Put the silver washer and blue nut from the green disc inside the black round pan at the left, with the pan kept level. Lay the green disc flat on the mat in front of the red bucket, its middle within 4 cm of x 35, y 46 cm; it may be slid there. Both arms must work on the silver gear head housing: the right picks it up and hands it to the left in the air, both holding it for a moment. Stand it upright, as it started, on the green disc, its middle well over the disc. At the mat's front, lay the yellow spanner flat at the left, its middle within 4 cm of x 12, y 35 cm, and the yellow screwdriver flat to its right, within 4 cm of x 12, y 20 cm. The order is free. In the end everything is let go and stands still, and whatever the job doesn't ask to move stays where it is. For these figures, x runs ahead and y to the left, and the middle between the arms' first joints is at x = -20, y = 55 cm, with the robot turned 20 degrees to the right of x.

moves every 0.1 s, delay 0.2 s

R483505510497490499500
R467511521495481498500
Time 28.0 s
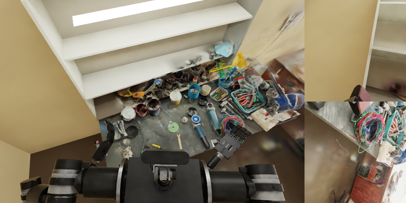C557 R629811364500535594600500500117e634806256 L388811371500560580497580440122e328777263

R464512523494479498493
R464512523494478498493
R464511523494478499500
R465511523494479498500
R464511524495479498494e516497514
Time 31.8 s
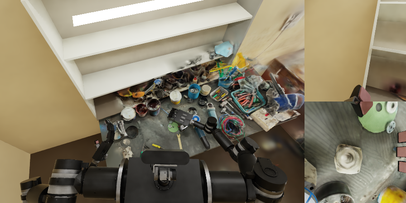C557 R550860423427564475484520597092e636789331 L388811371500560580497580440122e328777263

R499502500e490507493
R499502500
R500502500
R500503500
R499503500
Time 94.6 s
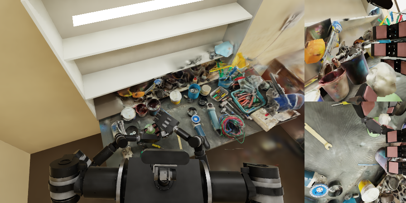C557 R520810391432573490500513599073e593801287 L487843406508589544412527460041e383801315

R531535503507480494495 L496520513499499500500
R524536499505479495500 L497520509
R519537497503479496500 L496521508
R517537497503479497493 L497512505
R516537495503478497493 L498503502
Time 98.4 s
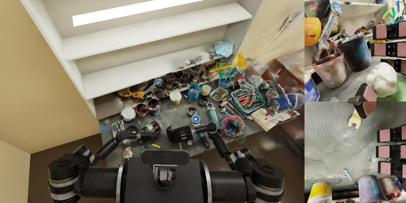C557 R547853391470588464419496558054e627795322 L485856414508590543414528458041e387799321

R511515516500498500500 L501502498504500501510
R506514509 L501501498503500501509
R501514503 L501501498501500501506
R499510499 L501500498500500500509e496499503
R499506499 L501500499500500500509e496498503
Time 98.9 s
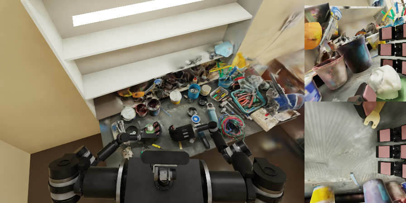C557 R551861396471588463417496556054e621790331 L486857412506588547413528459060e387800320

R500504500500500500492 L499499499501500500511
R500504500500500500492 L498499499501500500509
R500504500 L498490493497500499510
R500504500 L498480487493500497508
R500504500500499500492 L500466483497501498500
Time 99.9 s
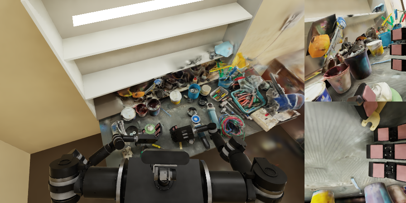C557 R551864396471588463417496556029e620789332 L477834395509591541414528458083e368799309

R500501500500500500494 L452478460
R500501500500500500493 L452478461
R500500500500500500493 L453478461
R500500499500499500492 L453478460
R500499499500500500492 L472488477
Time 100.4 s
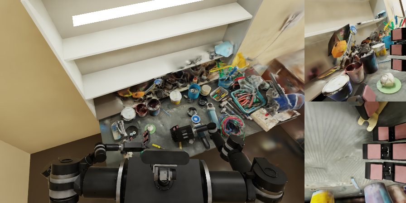C557 R551864396471588463417496556010e621789333 L451821374509590542414528458083e346793293

R500499500500500501492 L492499495
Re496500499
R500499500
R500494500 Le506505494
R500491500 Le507506493
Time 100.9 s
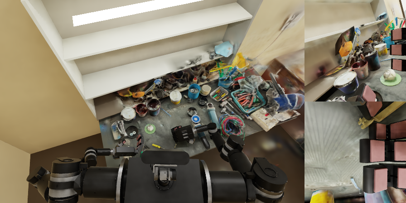C557 R551864396470588463417495556000e622789332 L447820370509590542414528458083e338788286

R501485500e511504493
R500478500e512505491
R500483504
R501496501
hold
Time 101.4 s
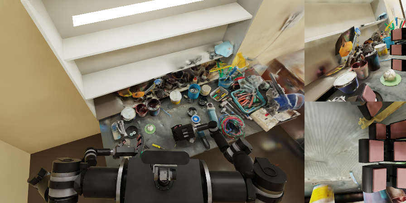C557 R551856396470588463417495556000e627790330 L447820370509590542414528458083e339789285

hold
hold
hold
R487501485498500494500
R474502471495500488500
R471502468496499489500
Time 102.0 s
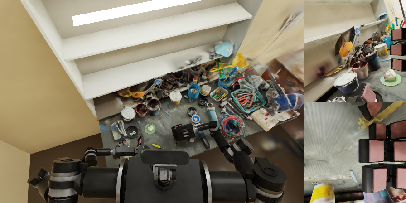C557 R548857394474588461417500556000e627791329 L447820370509590542414528458083e339789284

R473504470496499490500
R483512481498500494500e484507491 Le507505494
R493518493500499498500e482506491 Le509506493
R497514497
R499508499
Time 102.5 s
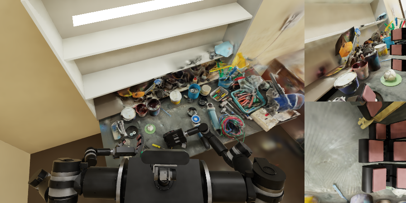C557 R538863382488589456418516555000e625794325 L447820370509590542414528458083e340790283

R500504500500500500514
R500501500500500500514
R500499500500500500520 L507506493494494495500e517511483
R500498500500500500512 L514512487488489490500e527516472
R500496500500500500514 L517513483487488488506
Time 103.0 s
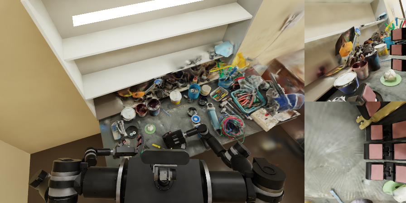C557 R538864382488589455418516555025e623794325 L448821369510592539416529453083e344792280

R500494500500500500511 L517513483487488489506
R500490500500500500511 L517514483487488489500
R500488500500500500508 L516514484487488488500
R500477503498505495500 L516514483487488488505
R499467506496510490500 L516514483487488489505
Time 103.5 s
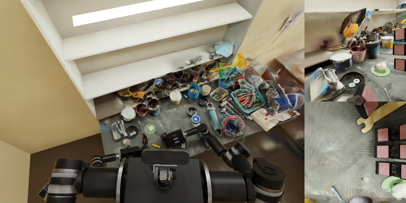C557 R537860382488588455418517555049e625794325 L457828360524595518437529428088e358798264

R498473510499516492500e505500499 L517514483487488489500
R498485512500521494500e503505491 L516514484487488489500
R498491511501522495500 L516514483486488488506
R498492512504521496500 L516514483486487488506
R498493510506521498500 L516514484487487489500e536494471
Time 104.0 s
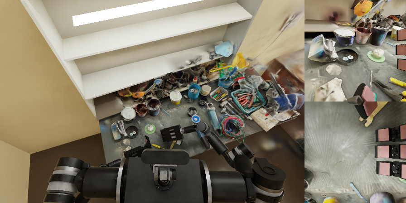C557 R537849387485588455445530577048e628794323 L465835352542591502461519410097e374799248

R498494510507521500500 L516514483487488489500
R498495510508520503505 L516514484486488489506
R499494510509521505505 L515515486487488489505
R499494509510521508500 L515516488487488488500
R498495509511521511500 L514517490486488488500
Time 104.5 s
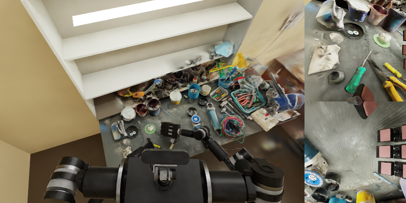C557 R537845393468592477482518597052e627800311 L474842344561579492486500401104e391796236

R498496507510522514500 L512518496487488489506
R497496507510523516500 L511519500487488489506
R498497507510523517500 L510520504486487489500
R498498507509522518500 L509521507487487489500
R498500502504512511500 L505512504493493494500e512501505
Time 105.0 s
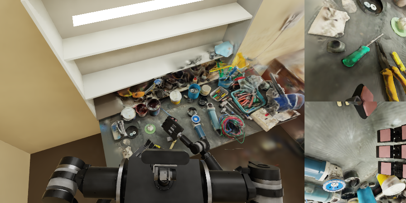C557 R536841400442580517524496597052e616807289 L481852342578561490507475404109e402794232

R498502498500502502500 L501503501
hold
hold
hold
hold
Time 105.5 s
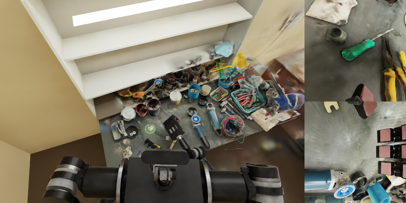C557 R536841400438574526534495594052e609807281 L482856343582556492512469406109e399797239

L497510501502500499500
L496519504504501499500
L496520502e426525554
L497517500
L501511501e488505519
L502506504e502502505
L506503507
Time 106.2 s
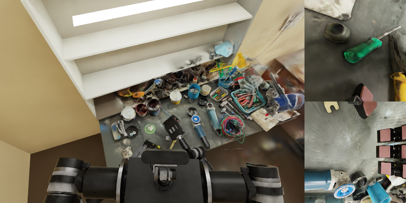C557 R536841400438574526534495594052e609807281 L481864345582556492511472405109e382804254

L509501512499500499500
L510500505
L510500497499500499500
L508500502499500498500
L506500510498500498500
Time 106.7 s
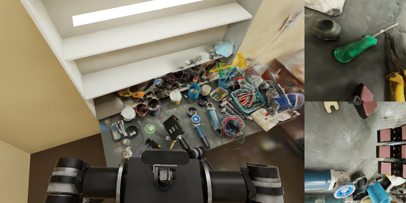C557 R536841400438574526534495594052e609807281 L485864347583555492510471405109e386805256

L506500515499500499500
L507500515499499498500e511503509
L506500514
L500500500
L500500500
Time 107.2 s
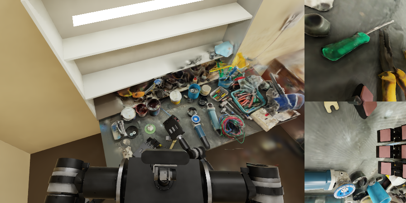C557 R536841400438574526534495594052e609807281 L488864352585553491509468406109e389805257

L502503504
L501500502
L499498499
hold
hold
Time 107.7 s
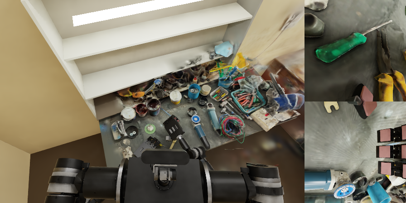C557 R536841400438574526534495594052e609807281 L488864352584553491509469406109e392805257

hold
hold
L502497502500500501505
L503494504500500501505
L503488503e547486472
L502482502e542485477
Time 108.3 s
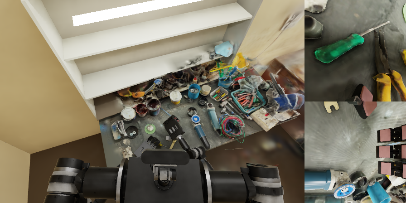C557 R536841400438574526534495594052e609807281 L489861353584553491509469405114e399803250

L488470497505504504494
L473461492509508508494
L465466494512511511495
L463472498515513513495
R480503488 L463477501516514514500
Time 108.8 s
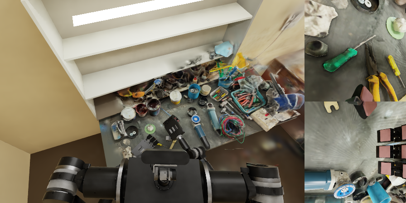C557 R536841400438574526534495594052e607807279 L480846352577563489501481402101e403798241

R459506475 L464480503515514514500
R451507470 L464481504515513514492
R452508470 L463482504516513514492
R456510473499501500500 L464482503515514514500
R458511475 L464483504515514514500
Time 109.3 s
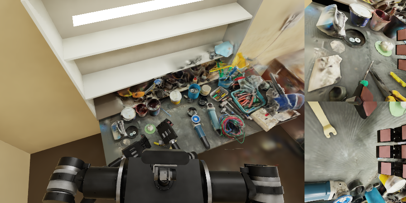C557 R515845388438574527534495594052e591803274 L459834354553584495473511404094e372797247

R464516479498503499500 L464483504515513514493
R471521484497504497500e456478494 L464482503515513514493
R483512491498502498500e474486496 L464482504515514514500
R495502497 L463482504515514514500
L479489503509507507500
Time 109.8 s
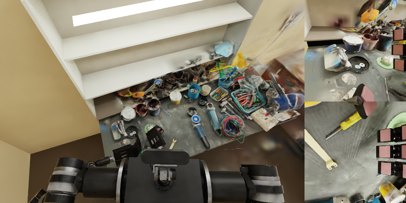C557 R500852381442577528539496592052e576797270 L442825356533594509447527419087e347790256

L494498500
hold
hold
hold
R500501500500500500496
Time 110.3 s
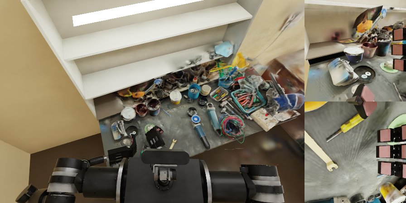C557 R500852381442577528539496592052e575796270 L437822357528595515441529425087e336783260

R500502500
R500503500
R501503500
R501503500
R500503500
R500502500
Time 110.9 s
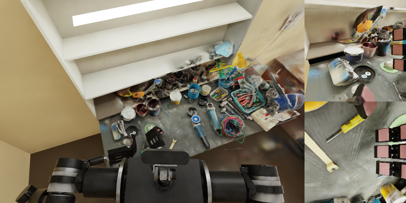C557 R500853381442577528539496592048e575796271 L437822357528595515441529425087e336783260

R500502501
R500503501
R500503500
R500502500
R501502500
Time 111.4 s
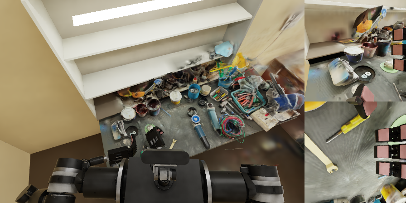C557 R500854381442577528539496592048e575796272 L437822357528595515441529425087e336783260

R501503500
R500503500
R500502500
R500502500e504503505
R500503500e505503506
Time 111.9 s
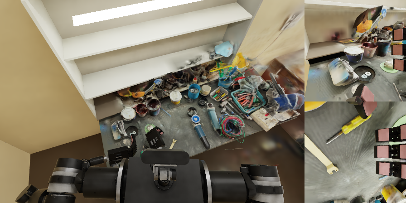C557 R500855381442577528539496592048e576797272 L437822357528595515441529425087e336783260

R500503500500500500493
R500502500500500500493
R500502500
R500503500
R500503500
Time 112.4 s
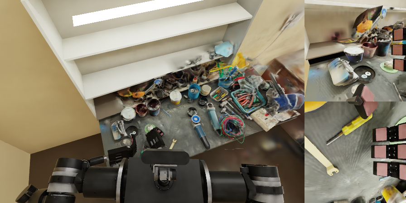C557 R500856381442577528539496592040e577797274 L437822357528595515441529425087e336783260

R500502500
R500502500
R500503500
R500503500
R500502500
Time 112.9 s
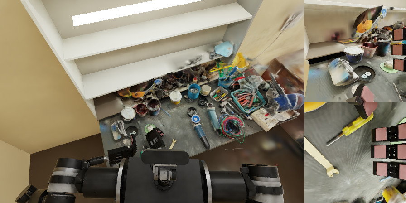C557 R500858381442577528539496592040e577797274 L437822357528595515441529425087e336783260

R500502500
R501503500
R501503500
R500503500
R500500500
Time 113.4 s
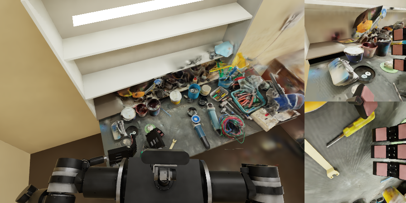C557 R501859381442577528539496592040e577797275 L437822357528595515441529425087e336783260

R500500500
hold
R500500500
R500499499
hold
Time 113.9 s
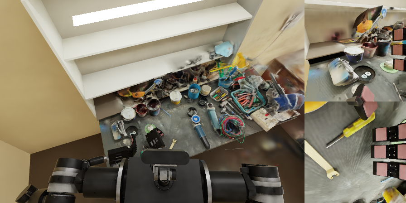C557 R500859381442577528539496592040e577797275 L437822357528595515441529425087e336783260

hold
hold
hold
R500501501
hold
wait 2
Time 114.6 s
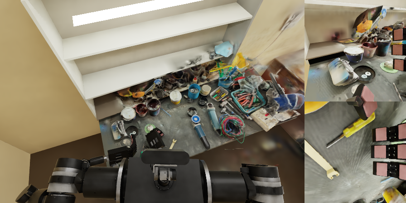C557 R500859381442577528539496592040e578798274 L437822357528595515441529425087e336783260

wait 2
R504489502499500502519
R509478503497500505519
R517486499495500509530
R524496496494500512524
R528502494493499512531
R528505493492499513523
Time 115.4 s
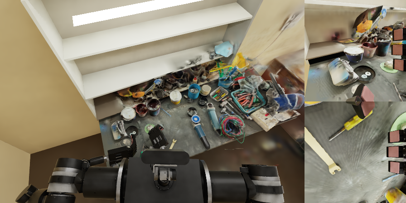C557 R507853380432570522538508592084e586801271 L437822357528595515441529425087e336783260

R528511494493499512518
R527516496494499511511
R517518499497500505500
R505519500
R499515499
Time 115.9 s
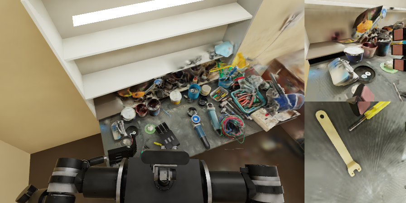C557 R519861377418556514534526591117e606807272 L437822357528595515441529425087e336783260

R500512500
R501507502
R501503504
R503501509
R505500514
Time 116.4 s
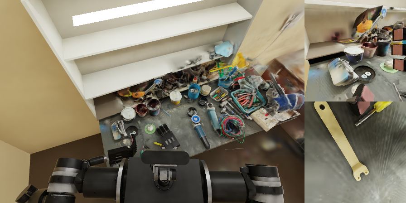C557 R519865379419556514534526591117e607808276 L437822357528595515441529425087e336783260

R505500518
R503500519
R501499521
R500499522
R498500520
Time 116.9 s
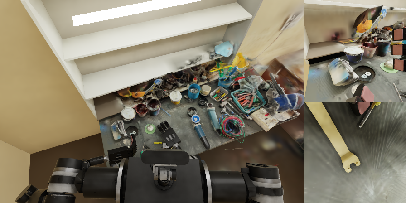C557 R521865387419556514534526591117e608807283 L437822357528595515441529425087e336783260

R496500519
R495499515
R495499512
R496499507
R497499503
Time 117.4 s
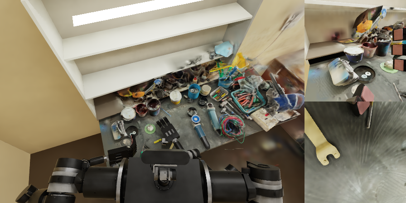C557 R520865397419556514534526591117e606806291 L437822357528595515441529425087e336783260

R500494500
R502488497
R501480495
R498473495
R498483497
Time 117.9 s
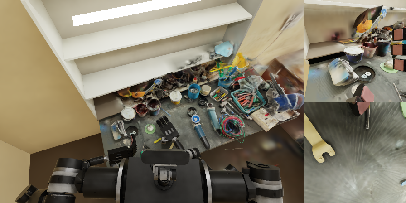C557 R520860396419557514533525591117e605806290 L437822357528595515441529425087e336783260

R499495499
hold
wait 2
R497497496503493499474
R495494492506487497474
R495495492508484494480
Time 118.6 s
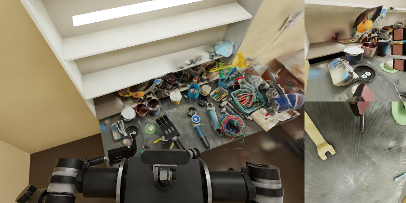C557 R518855394418556511529525592089e608806290 L437822357528595515441529425087e336783260

R492495492508483495477
R489499493508482495495
R486502495509482494491
R486503496510482494496
R485503495509482494494
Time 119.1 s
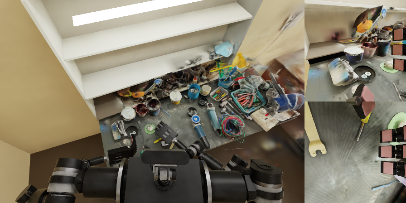C557 R512854389423563494500509600061e624803307 L437822357528595515441529425087e336783260

R485503495509482494495e499488522
R485502496510482494494
R488510497508486495500
R491517498506489496500
R495519498503495498495
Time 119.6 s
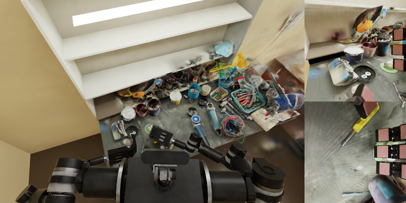C557 R504857386433572481468496595049e625797321 L437822357528595515441529425087e336783260

R499516500501499500495
R499512499
R500509500
R500505500500500500489e492506487
R500502500500500500489e493507486
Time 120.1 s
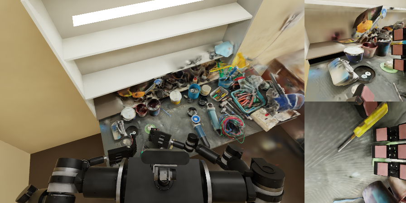C557 R503864386435573479464494593043e619798318 L437822357528595515441529425087e336783260

R500500500500501500495
R500500500500501500493
R500500500500500500492
R500500500500500500492
R500500500500500500494e494505489
